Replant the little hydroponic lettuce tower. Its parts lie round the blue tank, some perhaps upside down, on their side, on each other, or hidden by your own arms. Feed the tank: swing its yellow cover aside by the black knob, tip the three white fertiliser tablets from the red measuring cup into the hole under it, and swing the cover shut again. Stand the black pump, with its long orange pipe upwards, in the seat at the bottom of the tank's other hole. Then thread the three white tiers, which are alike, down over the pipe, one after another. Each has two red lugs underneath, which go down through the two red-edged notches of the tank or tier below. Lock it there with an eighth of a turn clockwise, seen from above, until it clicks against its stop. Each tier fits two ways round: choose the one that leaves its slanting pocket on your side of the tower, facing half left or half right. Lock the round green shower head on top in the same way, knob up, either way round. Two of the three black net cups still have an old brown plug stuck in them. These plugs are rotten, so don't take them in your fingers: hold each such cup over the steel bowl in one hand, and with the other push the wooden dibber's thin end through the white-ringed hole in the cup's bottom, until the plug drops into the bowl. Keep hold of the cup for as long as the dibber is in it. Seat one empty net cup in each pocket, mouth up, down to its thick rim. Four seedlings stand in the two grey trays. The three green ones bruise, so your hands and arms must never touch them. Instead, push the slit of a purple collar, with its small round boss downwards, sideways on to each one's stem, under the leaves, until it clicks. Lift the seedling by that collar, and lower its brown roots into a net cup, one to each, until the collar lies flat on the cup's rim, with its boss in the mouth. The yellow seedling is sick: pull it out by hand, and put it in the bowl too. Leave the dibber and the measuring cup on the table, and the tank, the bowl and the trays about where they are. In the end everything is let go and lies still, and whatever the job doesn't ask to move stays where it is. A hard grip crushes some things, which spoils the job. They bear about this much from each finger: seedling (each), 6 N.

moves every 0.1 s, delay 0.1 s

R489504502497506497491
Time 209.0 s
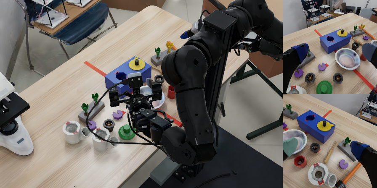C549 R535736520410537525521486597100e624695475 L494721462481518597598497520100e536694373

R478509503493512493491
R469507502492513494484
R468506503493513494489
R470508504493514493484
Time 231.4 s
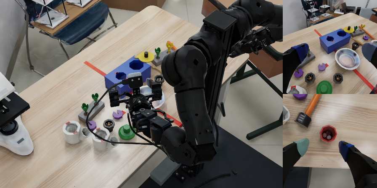C549 R581767535456575549562486577057e630680489 L494721462481518597598497520100e536694373

R506504493509512512500
R505503494509512512500
R504502495511511512500
R503503493510511512500
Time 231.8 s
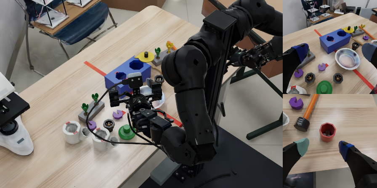C549 R582768533453559566576488564057e629686477 L494721462481518597598497520100e536694373

R504504493509511512500
R503503494510511512500
R503504494510511512500
R500508499506508508500
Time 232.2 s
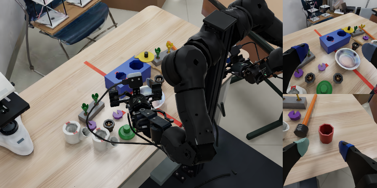C549 R583768531456540580586494550057e625693469 L494721462481518597598497520100e536694373

R497510505502504503500
R496507509
R496505508501501502500
R497506506
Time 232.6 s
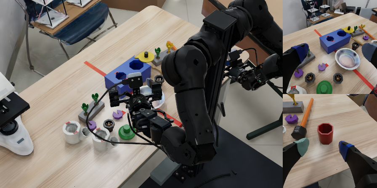C549 R583771533458535584589497545057e620698467 L494721462481518597598497520100e536694373

R497506506501501501500
R497505506501502501500
R496505505
R497503503
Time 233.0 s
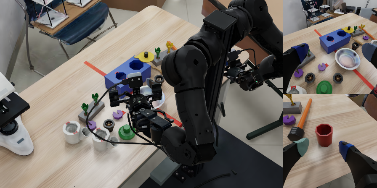C549 R582772535459533585590497544057e618701469 L494721462481518597598497520100e536694373

R499502501
hold
hold
hold
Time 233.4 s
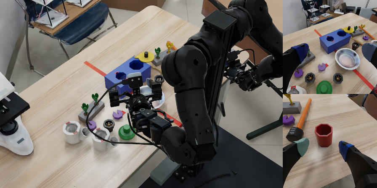C549 R582773536459533585590497544057e617702469 L494721462481518597598497520100e536694373

hold
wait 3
R496505507501499501500
R493509513
R493510515
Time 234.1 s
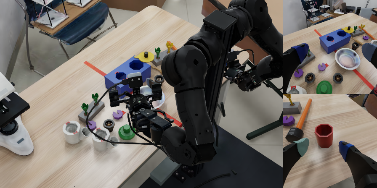C549 R581774537459532585590498544057e616703470 L494721462481518597598497520100e536694373

R494508512
R496507509
R496506507
R497505505
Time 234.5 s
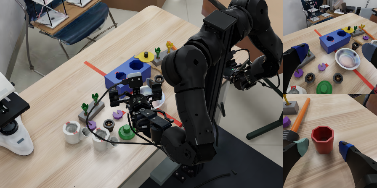C549 R578777541459532585590498544057e612706474 L494721462481518597598497520100e536694373

R497504504
R497504504
R497504505
R497504504
